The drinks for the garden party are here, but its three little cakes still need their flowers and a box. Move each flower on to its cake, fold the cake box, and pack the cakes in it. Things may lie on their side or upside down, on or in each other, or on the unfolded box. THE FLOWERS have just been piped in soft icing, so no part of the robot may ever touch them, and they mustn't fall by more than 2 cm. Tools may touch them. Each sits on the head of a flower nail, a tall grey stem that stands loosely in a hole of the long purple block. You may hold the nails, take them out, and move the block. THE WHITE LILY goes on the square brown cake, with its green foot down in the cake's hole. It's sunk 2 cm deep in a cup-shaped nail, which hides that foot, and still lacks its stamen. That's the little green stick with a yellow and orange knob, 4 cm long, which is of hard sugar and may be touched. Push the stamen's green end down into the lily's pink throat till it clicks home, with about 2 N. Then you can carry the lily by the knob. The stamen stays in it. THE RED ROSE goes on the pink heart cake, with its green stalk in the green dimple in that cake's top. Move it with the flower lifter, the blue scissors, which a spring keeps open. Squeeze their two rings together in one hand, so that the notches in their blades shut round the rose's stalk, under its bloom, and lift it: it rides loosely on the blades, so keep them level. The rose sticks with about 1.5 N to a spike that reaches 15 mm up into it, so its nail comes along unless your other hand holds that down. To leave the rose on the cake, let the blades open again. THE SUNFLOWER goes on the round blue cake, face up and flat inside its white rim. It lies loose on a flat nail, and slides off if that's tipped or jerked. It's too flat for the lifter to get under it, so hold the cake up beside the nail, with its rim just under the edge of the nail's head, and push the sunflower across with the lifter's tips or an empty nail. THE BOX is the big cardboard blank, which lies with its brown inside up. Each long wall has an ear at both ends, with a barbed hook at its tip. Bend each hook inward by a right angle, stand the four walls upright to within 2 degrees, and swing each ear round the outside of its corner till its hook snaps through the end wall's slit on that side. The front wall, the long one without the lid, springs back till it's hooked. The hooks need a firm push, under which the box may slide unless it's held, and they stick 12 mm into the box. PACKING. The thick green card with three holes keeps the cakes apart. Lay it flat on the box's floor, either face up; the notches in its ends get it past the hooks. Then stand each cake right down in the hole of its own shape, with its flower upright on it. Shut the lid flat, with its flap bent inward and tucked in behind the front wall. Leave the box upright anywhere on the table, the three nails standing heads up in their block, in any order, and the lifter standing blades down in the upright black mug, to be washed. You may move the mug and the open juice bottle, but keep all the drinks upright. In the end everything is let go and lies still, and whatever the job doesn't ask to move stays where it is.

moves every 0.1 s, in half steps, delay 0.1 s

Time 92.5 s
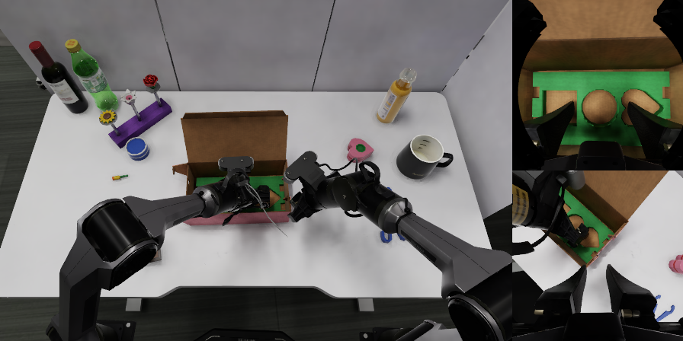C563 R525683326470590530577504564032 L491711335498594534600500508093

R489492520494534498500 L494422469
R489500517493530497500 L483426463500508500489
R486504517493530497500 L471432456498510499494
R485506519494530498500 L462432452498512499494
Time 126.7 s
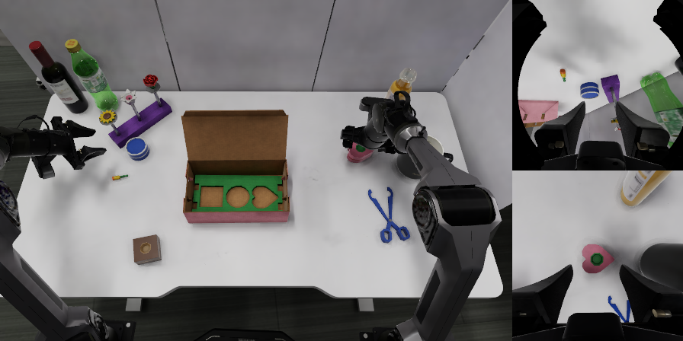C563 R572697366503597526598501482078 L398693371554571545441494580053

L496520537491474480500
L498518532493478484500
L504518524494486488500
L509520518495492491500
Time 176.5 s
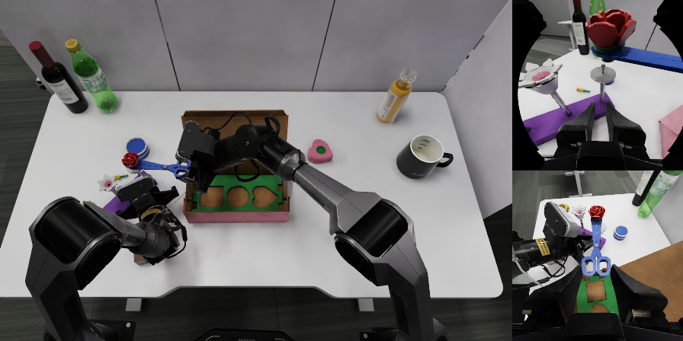C563 R466674338431572510515501599047 L431700341459545579588496548019

R584490491502518504500 L519464469506500502500
R559492496503516503500 L515468478506502502500
R555490495503520503500 L516454474509504489500
R560492489502526501500 L519438469512504479500
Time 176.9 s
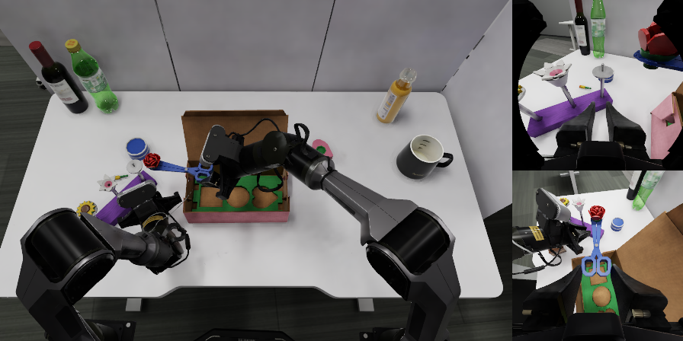C563 R477672335431571515523501597047 L434697336459545579588495548019

R571492482499534502500 L519434477514506470510
R575488483497538503500 L513442487512506466510
R577488485500538503500 L508444499512508463510
R579490484502538501500 L509442505514510460505
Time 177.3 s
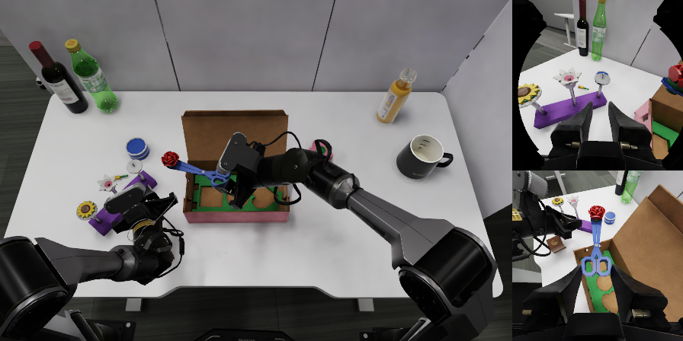C563 R487669329434571526539502592047 L435687332469548582586477545030

R581492483502536501500 L505432509517510457506
R581492483500536500500 L505426509519512457500
R581492483500534500500 L505424509520512459506
R582492484501532498500 L505426509519512464500
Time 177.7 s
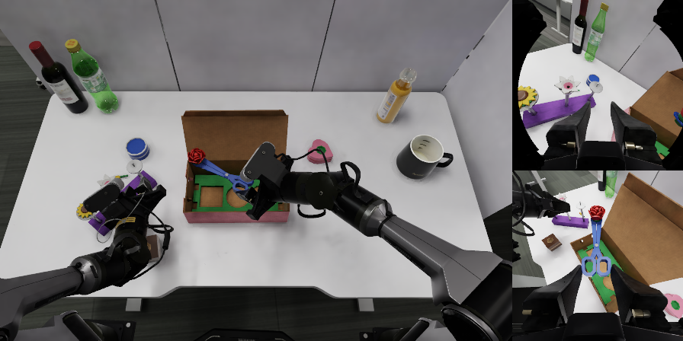C563 R500667324440571537555502584047 L435677333485547587579453539036

R582494487503530500500 L504426511518512465506
R583498492503530500500 L502424514518510465500
R581500498502530501500 L497432526512508469507
R578502501502532501500 L496440537508506473505
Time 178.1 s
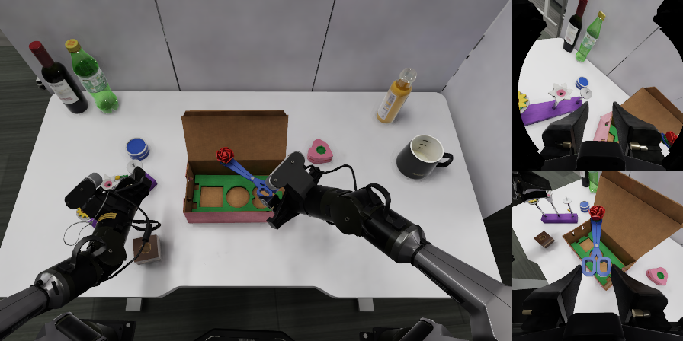C563 R512666320447571546567502574047 L434668334497544590570436533044

R578504501502532501500 L490452554502502481507
R578504501503532500500 L487462561497500488505
R576504502503532500500 L483472566493500492506
R576502502503530500500 L482482567491502495500
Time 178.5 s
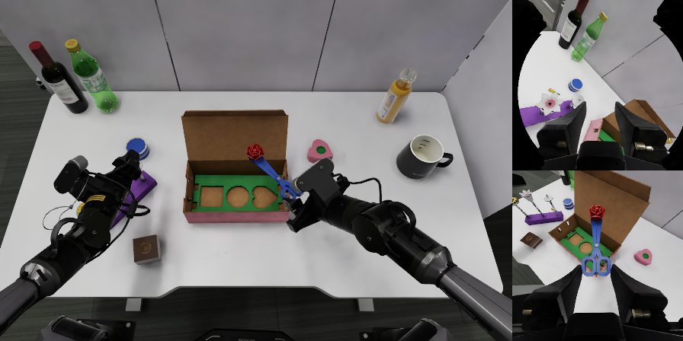C563 R524666318456572554579502562047 L432664342501546589563431536051

R574502500502530501500 L481484569490502497507
R575502499502530501500 L479486571488502498505
R572504496500530500500 L476484578486504502508
R571508495498528499500 L472484586483504502506
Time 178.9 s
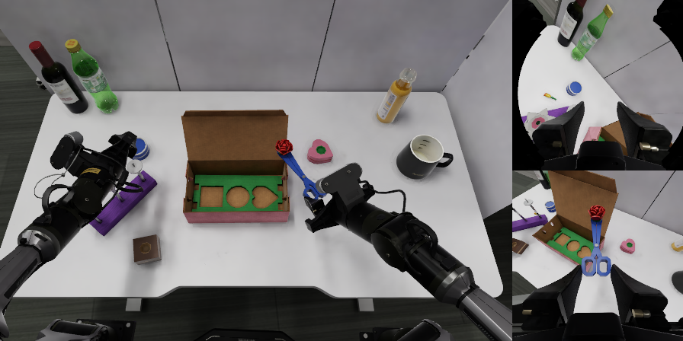C563 R535665317464570562588502548047 L429664352504554584560432542060

R551508497497520497500 L477484566489504504500
R549518503497520497500 L479486555489502504500
R551528510500524497500 L480488551491502505500
R552544524498526499500 L474494564482504506507
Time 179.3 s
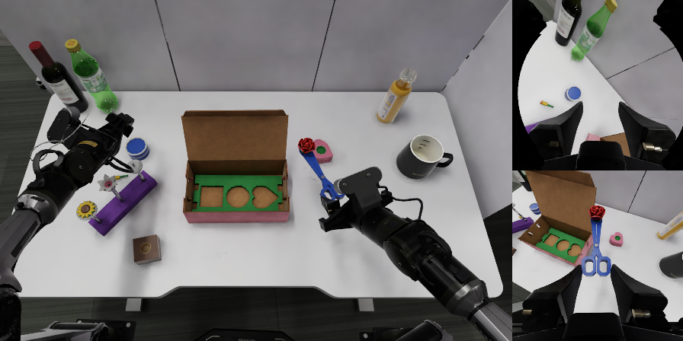C563 R543667317473571565593502537047 L426664362505562578561436547062

R548552536501524498500 L471500574477504507507
R546546555508514496500 L478510556477504507506
R544542566512508492500 L484516533479504507500
R535530559513502490500 L489514517487502507500
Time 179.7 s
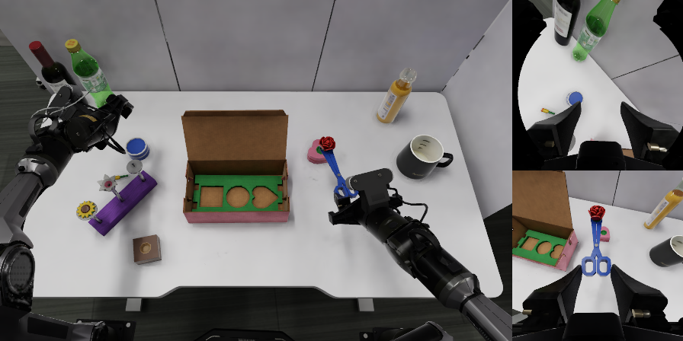C563 R552674323482570569597499526047 L423668370506573568564445554070

R530532552509498492500 L492526514481504511500
R528540548508492493500 L490540515473504514500
R524552540503488497500 L493546515470504515500
R517556529498486499500 L496542512473502514500
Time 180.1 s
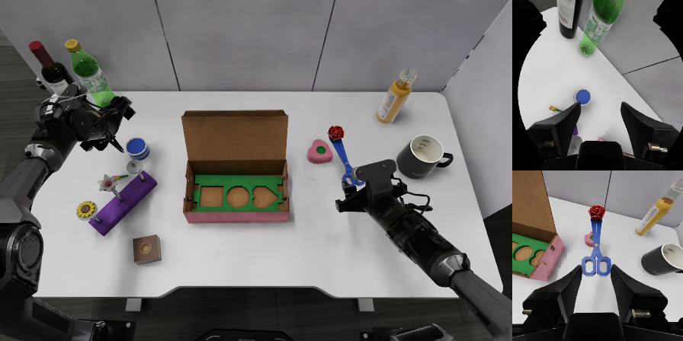C563 R557679331484567572596494526047 L421676371503583555567458561071

R509558518493482502500 L498546512471502517500
R504556508491482505500 L498548512469502519500
R499544502491486505500 L498534512479502517500
R497538495492488507500 L497530510481502518500
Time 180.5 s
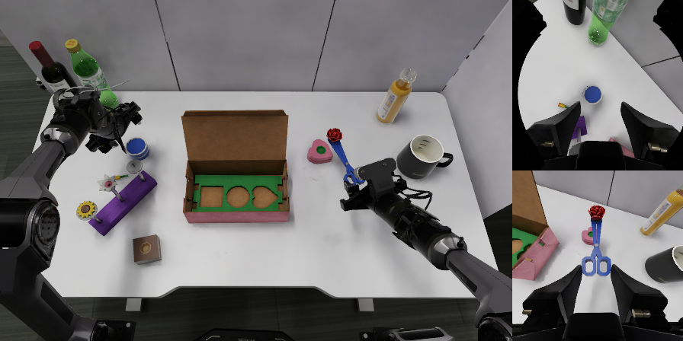C563 R559686334478569569594495534047 L421686370496592538570475566071

R498536493492492507500 L497524513483502517500
R499536492491492508500 L499524514483502517500
R496532492491492505500 L497520513487500516500
R496524492492494504500 L497508513494500511500
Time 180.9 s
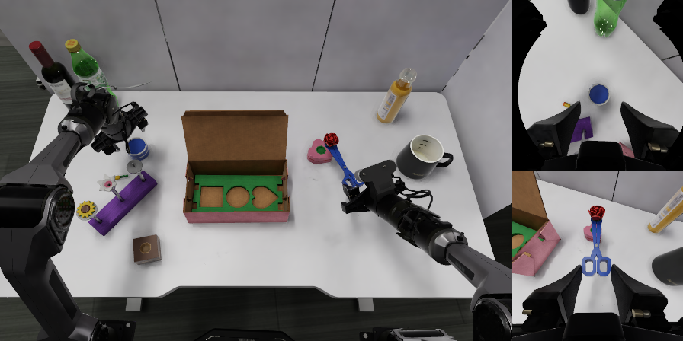C563 R559689334474570567593499537047 L421692370489596527572489568071

R497522495495494503500 L499504514498500509500
R500520500496494502500 L499502514498502509500
R502520501496494502500 L500504516497502510500
R502518501497494500500 L500506513495502509500
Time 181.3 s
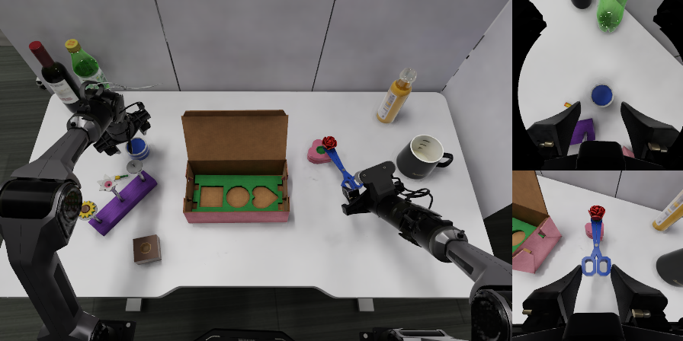C563 R560691333472571565592500539047 L421695370486596523573495569071

R500516503499492502500 L500506513495500509500
R501514506499492502500 L500504513497500510500
R499510504499494502500 L500498513499500507500
R497508503 L499492514503502505500
